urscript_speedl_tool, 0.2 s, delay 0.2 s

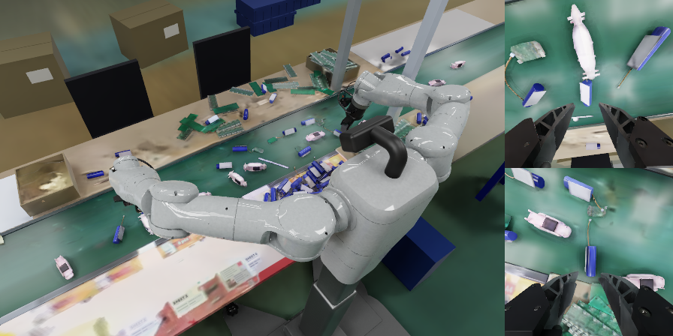R 416 992 1113, -14 98 13, 68 0 74, 39. L -411 989 721, -17 94 31, -92 -4 -40, 41. Camera 1050, 0 75 66, 100 0 0

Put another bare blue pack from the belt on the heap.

speedl(in_tool([0.004, 0.001, 0.074, 0.01, -0.01, -0.01]), a=5) # right
rq_move(128) # right
speedl(in_tool([0.004, 0.004, 0.067, 0.00, 0.00, 0.00]), a=5) # left
rq_move(120) # left
